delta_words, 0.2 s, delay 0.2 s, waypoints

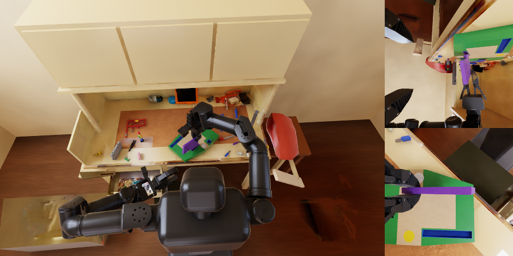R 11 1141 680, 6 99 -10, -73 11 67, 12. L -95 1140 448, 85 14 51, 11 -99 8, 86. Camera 1249, -1 83 55, 100 1 0

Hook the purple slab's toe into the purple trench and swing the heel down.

R right 6 down 6 near 6 tipaway 4 tipleft 4 close 12 L right 1 down 1 away 1 tipaway 0
